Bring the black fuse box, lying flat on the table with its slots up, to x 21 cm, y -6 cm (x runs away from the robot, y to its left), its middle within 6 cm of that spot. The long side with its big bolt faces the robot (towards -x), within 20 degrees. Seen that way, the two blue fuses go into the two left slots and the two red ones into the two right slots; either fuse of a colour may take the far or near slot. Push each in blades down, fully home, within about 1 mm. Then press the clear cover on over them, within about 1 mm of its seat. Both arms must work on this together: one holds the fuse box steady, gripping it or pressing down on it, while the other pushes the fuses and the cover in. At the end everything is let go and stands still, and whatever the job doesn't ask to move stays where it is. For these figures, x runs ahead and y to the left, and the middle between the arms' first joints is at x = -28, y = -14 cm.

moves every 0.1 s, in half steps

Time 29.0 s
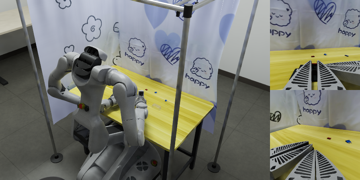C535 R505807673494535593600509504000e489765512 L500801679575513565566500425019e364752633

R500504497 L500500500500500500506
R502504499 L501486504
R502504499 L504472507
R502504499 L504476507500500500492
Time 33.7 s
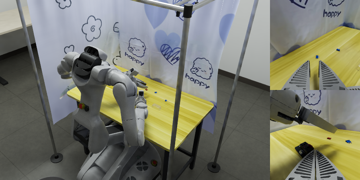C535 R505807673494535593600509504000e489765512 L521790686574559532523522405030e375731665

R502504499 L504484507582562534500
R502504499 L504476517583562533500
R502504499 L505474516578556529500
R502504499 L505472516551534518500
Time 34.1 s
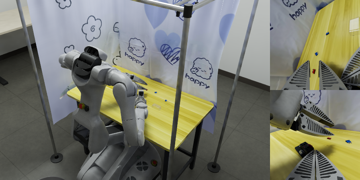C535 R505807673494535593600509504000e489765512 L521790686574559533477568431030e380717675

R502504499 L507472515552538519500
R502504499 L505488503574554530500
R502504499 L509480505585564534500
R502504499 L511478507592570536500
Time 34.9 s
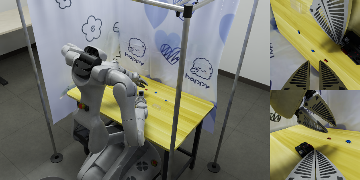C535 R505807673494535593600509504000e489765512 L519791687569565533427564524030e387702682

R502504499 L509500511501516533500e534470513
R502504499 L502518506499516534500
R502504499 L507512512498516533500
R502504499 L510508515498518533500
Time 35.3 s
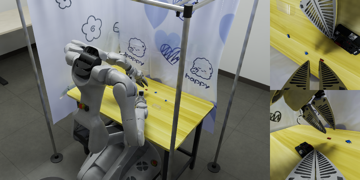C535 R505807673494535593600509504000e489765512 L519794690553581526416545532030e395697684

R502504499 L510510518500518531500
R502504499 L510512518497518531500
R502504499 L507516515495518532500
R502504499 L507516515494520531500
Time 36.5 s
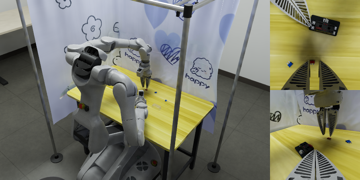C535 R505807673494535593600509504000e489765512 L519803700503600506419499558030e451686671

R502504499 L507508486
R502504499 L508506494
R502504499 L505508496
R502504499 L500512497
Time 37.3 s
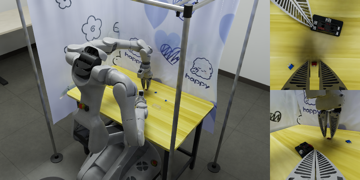C535 R505807673494535593600509504000e489765512 L520806699503600506419499559030e454686668

R502504499
R502504499 L506496495
R502504499 L502500496
R502504499
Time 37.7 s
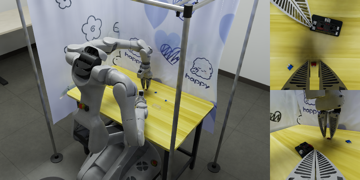C535 R505807673494535593600509504000e489765512 L520806699503600506419499559030e454686668

R502504499
R502504499
R502504499
R502504499
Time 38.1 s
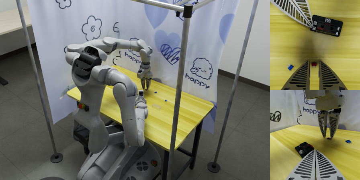C535 R505807673494535593600509504000e489765512 L520806699503600506419499559030e454686668

R502504499
R502504499
R502504499 L502502499
R502504499 L500502497499498498500
R502504499 L499504498
R502504499 L498504501e508502494
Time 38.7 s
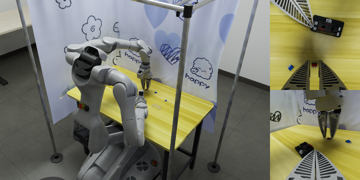C535 R505807673494535593600509504000e489765512 L520807698503600505419500558030e453686668

R502504499 L498504501e512502490
R502504499 L504498505
R502504499 L503500503e506508495
R502504499 L501502502
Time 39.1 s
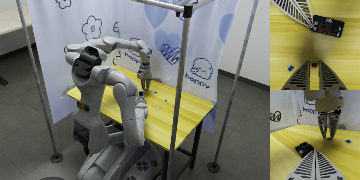C535 R505807673494535593600509504000e489765512 L520807698504600505419500558030e454685668

R502504499 L501504502
R502504499 L500504500
R502504499 L497504500
R502504499 L496504501
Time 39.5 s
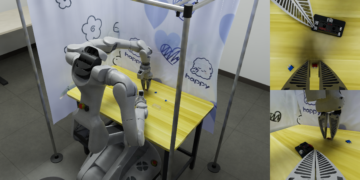C535 R505807673494535593600509504000e489765512 L520807698504600505418500558030e455686667

R502504499 L496504501
R502504499 L497506503e508510494
R502504499 L498506504e508510494
R502504499
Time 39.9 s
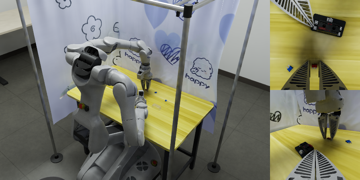C535 R505807673494535593600509504000e489765512 L520808699504600505418500558030e455686667

R502504499
R502504499 L497502500
R502504499
R502504499 Le506508495
R502504499 Le506508495
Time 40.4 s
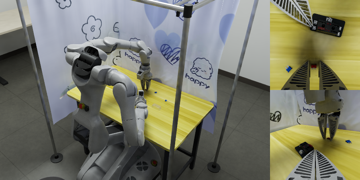C535 R505807673494535593600509504000e489765512 L520808699503600506419500558030e455686667

R502504499 Le505508496
R502504499 Le505508496
R502504499 Le505508496
R502504499 Le505508496
R502504499 Le505508496
R502504499 Le505508496
R502504499 Le505508496
R502504499 Le505508496
R502504499 Le505508496
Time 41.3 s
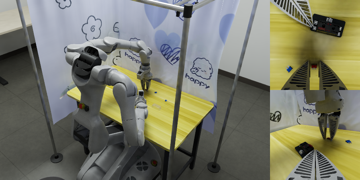C535 R505807673494535593600509504000e489765512 L520808699504600505419500558030e455686667

R502504499 Le505508496
R502504499 Le505508496
R502504499 Le505508496
R502504499 Le509504492
R502504499 Le509504492
R502504499 L501500502501500502495e506506495
R502504499 L500502500500500500495e505508496
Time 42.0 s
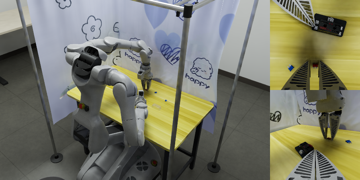C535 R505807673494535593600509504000e489765512 L521807698504600505418500558029e456686666

R502504499 L493506501500502503492
R502504499 L498498501500500500492
R502504499 L500500497500500500492e498504501
R502504499 L500500503500500500492
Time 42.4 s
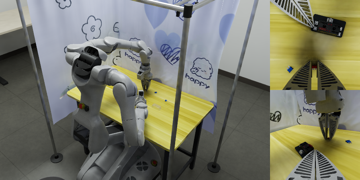C535 R505807673494535593600509504000e489765512 L520808698504600505419500558017e456686666

R502504499 L500502503500500500492
R502504499 L498500501500500500495
R502504499 L498500501500500500495
R502504499 L500490503500500500506
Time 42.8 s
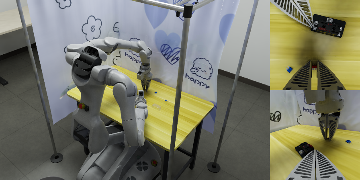C535 R505807673494535593600509504000e489765512 L520808698503600505419500558017e456686666

R502504499 L501480502
R502504499 L501468502508492488500
R502504499 L503462500515484475500
R502504499 L495450509518476465500e334444594
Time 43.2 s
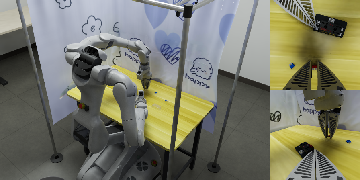C535 R505807673494535593600509504000e489765512 L520805699510599510416503555017e444680674

R502504499 L489444512520474461500e330460577
R502504499 L489438512519474456500e338478558
R502504499 L487440513519474456500e355494538
R502504499 L487450513514478460500
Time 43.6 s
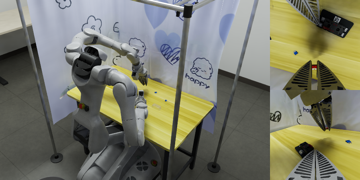C535 R505807673494535593600509504000e489765512 L519795701533591526412520543017e417677684

R502504499 L485462513512480464500
R502504499 L483472511511482466500
R502504499 L485476507508482465500
R502504499 L485480510508482465500
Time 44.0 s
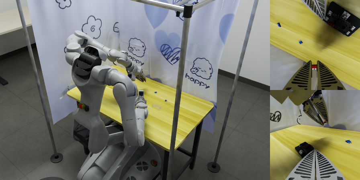C535 R505807673494535593600509504000e489765512 L517789703551577539415539534017e401682686

R502504499 L486484509508484465500
R502504499 L487492503505486465500
R502504499 L490498500504486463500
R502504499 L490504500476464461500
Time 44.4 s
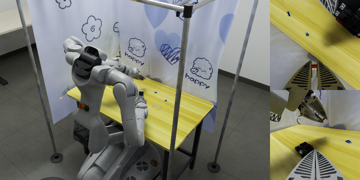C535 R505807673494535593600509504000e489765512 L516786704564561547424561524017e393692684

R502504499 L490510498447446458500
R502504499 L493508498439442457500e480560488
R502504499 L489516493437442458500e473566483
R502504499 L481532487436442459500
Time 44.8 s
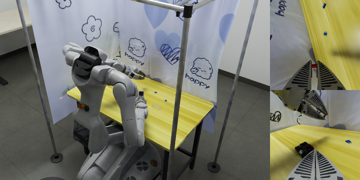C535 R505807673494535593600509504000e489765512 L518782706565559549447580473017e390701683

R502504499 L482532484436444459500
R502504499 L485532481435444458500
R502504499 L484538480432442458500
R502504499 L481546480429440457500
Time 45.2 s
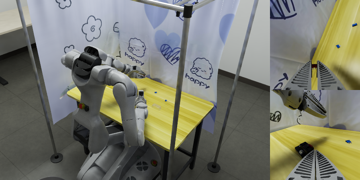C535 R505807673494535593600509504000e489765512 L518780708565558549502564423017e383720674

R502504499 L483548476427442459500
R502504499 L487548472429446460500
R502504499 L493538475432444458500
R502504499 L486530457464462462500
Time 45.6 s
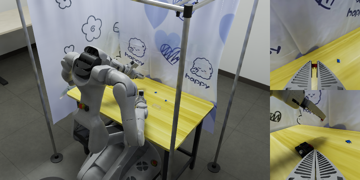C535 R505807673494535593600509504000e489765512 L516782708564559549545522414017e381744658

R502504499 L478526438495482465500e425538411
R502504499 L464514434506490472500e407508424
R502504499 L453514433506490479500
R502504499 L454512431505492481500
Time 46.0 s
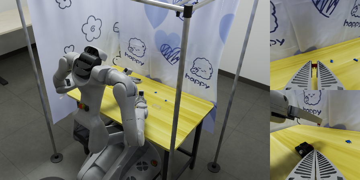C535 R505807673494535593600509504000e489765512 L509784695570543557559511420017e366749640

R502504499 L470512454501496489500
R502504499 L469512456503496487500
R502504499 L466504453507494484500
R502504499 L463516445505494483500
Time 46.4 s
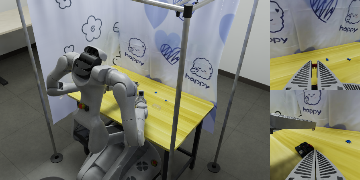C535 R505807673494535593600509504000e489765512 L503785685573533561562507422017e357748630

R502504499 L467514460503494487500
R502504499 L473516470504496486500
R502504499 L479516478505496483500
R502504499 L484518480503496485500
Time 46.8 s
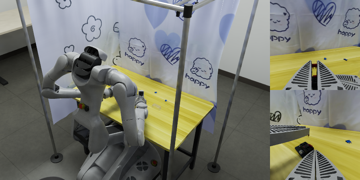C535 R505807673494535593600509504000e489765512 L499788679574523564565502424017e353748624

R502504499 L487514485503496487500
R502504499 L488510489502496490500
R502504499 L491506492502498493500
R502504499 L495508497
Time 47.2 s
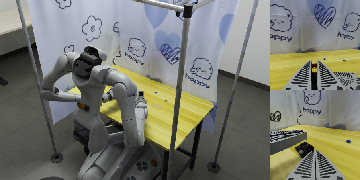C535 R505807673494535593600509504000e489765512 L497790677574517565566499425017e354750620

R502504499 L497512500
R502504499 L500512500
R502504499 L501508502
R502504499 L501504502
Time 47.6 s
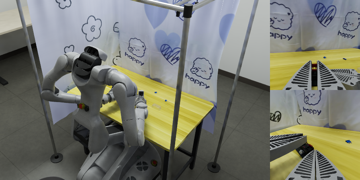C535 R505807673494535593600509504000e489765512 L496792676574518565566499425017e354750619

R502504499 Le500502490
R502504499
R502504499 L497500503
R502504499 L497502503
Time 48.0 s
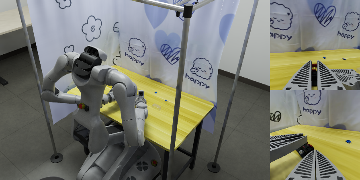C535 R505807673494535593600509504000e489765512 L497792676574517565566499425017e354751618

R502504499 L498500504
R502504499 L498498504
R502504499
R502504499
R502504499
R502504499
R502504499
R502504499
R502504499
R502504499 L499512498
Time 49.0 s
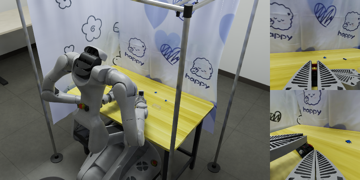C535 R505807673494535593600509504000e489765512 L496792677574517565566500425017e354750618

R502504499 L497524497500500503500
R502504499 L499524496
R502504499 L502518499
R502504499 L502514499
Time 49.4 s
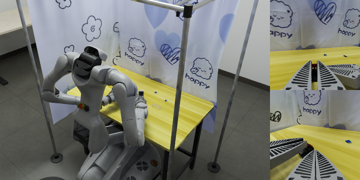C535 R505807673494535593600509504000e489765512 L496796676573518565566500425017e355751618

R502504499 L502508499
R502504499 L503506497
R502504499 L503506497
R502504499 L502508499
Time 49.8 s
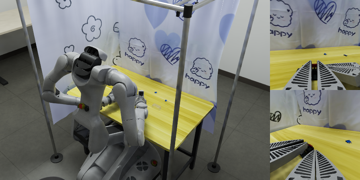C535 R505807673494535593600509504000e489765512 L496798676573518565567500425017e356752618

R502504499 L502508499
R502504499 L503508497
R502504499 L503510497
R502504499 L502510499
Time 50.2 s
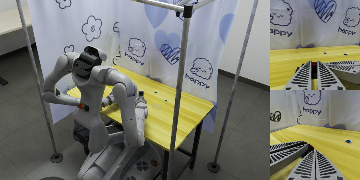C535 R505807673494535593600509504000e489765512 L496799676573518565566500425017e356752618

R502504499 L500510497
R502504499 L500512497
R502504499 L500514497
R502504499 L500514497
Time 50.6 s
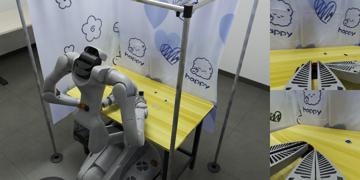C535 R505807673494535593600509504000e489765512 L496799677574517566566500425017e357752618

R502504499 L499514496
R502504499 L499512496
R502504499 L499512496
R502504499 L499512496
R502504499 L499512496
R502504499 L499512496
R502504499 L499512496
R502504499 L499512496
R502504499 L499512496
R502504499 L499512496
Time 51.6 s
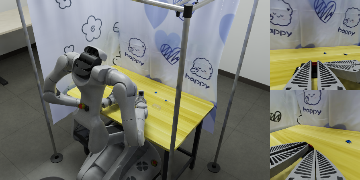C535 R505807673493535593600509504000e489765512 L496800676574517565566500425017e357753618

R502504499 L499508498
R502504499
R502504499
R502504499 L500502500497500500514
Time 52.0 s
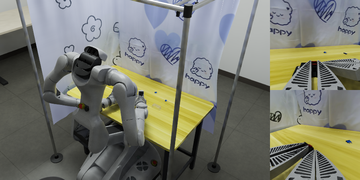C535 R505807673493535593600509504000e489765512 L496801676574518565566500425019e357753618

R502504499 L500502500497500500507
R502504499
R502504499
R502504499
R502504499
R502504499 L500482500
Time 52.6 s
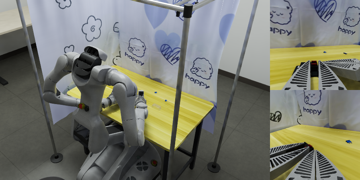C535 R505807673493535593600509504000e489765512 L496801676574519565566499425024e357752618

R502504499 L500466500
R502504499 L529450510494508505511
R502504499 L556446518485516513511
R502504499 L570446520489516512507
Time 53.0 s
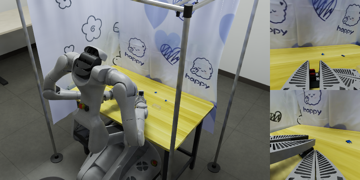C535 R505807673493535593600509504000e489765512 L501795678575527560563497422033e355750623

R502504499 L572456519494514508500
R502504499 L567464525494510505500
R502504499 L570462528494510502500e549520532
R502504499 L572464529494510502500e558522533
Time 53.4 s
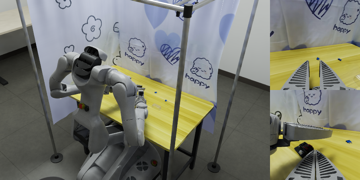C535 R505807673493535593600509504000e489765512 L516790682579537550555495417035e364752632

R502504499 L568466527494510502500
R502504499 L570468528489514506500
R502504499 L572470531486520509500
R502504499 L548472528493512504500
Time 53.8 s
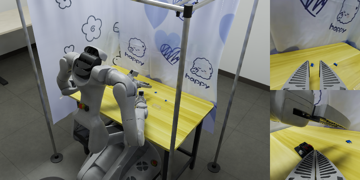C535 R505807673493535593600509504000e489765512 L528786685581545537546490412035e375752643

R502504499 L519478520537522516500
R502504499 L507490505576540533500
R502504499 L500486516591548539500
R502504499 L499478524593548538500
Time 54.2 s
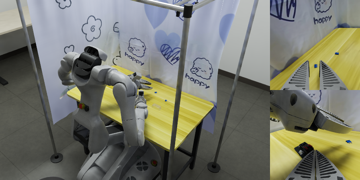C535 R505807673493535593600509504000e489765512 L530788683581547535515542411035e378741659

R502504499 L500476526596548538500
R502504499 L503472526594548536500e531420570
R502504499 L507466528592546536500e534430557
R502504499 L508470519588544534500
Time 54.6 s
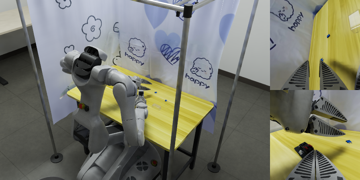C535 R505807673493535593600509504000e489765512 L529790683580547537474583450035e383727671

R502504499 L512466521556528518500
R502504499 L512468521558530520500
R502504499 L507486505575542532500
R502504499 L509482511553528521500
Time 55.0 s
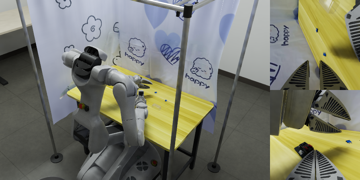C535 R505807673493535593600509504000e489765512 L529787685581545538449586506035e388718677

R502504499 L509480514556530521500
R502504499 L506492501580544535500
R502504499 L505494506590548540500
R502504499 L505492509590548540500e502468512
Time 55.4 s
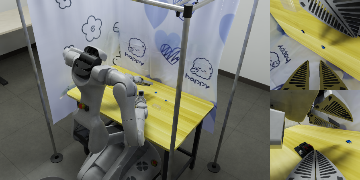C535 R505807673493535593600509504000e489765512 L530786685582543538443552563035e390711680

R502504499 L502494509590548540500e500470510
R502504499 L498506504589546543500
R502504499 L498502507591546542500
R502504499 L504494507591548542500
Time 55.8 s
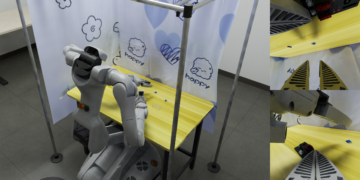C535 R505807673493535593600509504000e489765512 L529788686582543538466484593035e392705682

R502504499 L504494507591548542500
R502504499 L505490506593548541500e526476510
R502504499 L504490505591548542500e532478507
R502504499 L500498503589546543500
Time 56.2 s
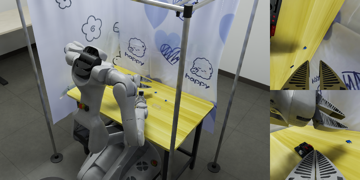C535 R505807673493535593600509504000e489765512 L528788686582544536511425566035e399699684

R502504499 L502492506590548540500
R502504499 L509480508593548538500
R502504499 L513472513593548535500
R502504499 L519468510592550536500e650400478
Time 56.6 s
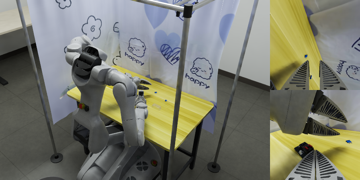C535 R505807673493535593600509504000e489765512 L526791686581547535550413501035e417689684

R502504499 L521464514594550536500e682392447
R502504499 L533452512598552534500
R502504499 L538466502558536533500
R502504499 L538480500521518532500
